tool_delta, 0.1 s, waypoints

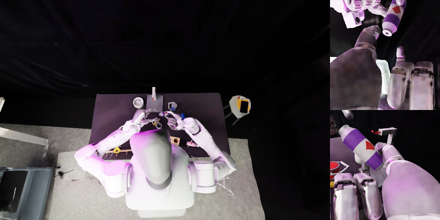R 28 1044 382, -77 -22 60, 48 -83 30, 28, tips -42 -78 194, -40 -121 199, -24 -81 96, -2 -80 90, 17 -88 80. L -51 1016 363, 96 20 18, -7 -47 88, 49, tips -46 68 189, -46 132 194, -24 86 93, -4 87 86, 15 92 76. Camera 1267, 1 93 36, 100 -2 0

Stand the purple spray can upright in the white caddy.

R500500501501499500472t500501500i500500500 L501500499500500500503t500501500i500499500
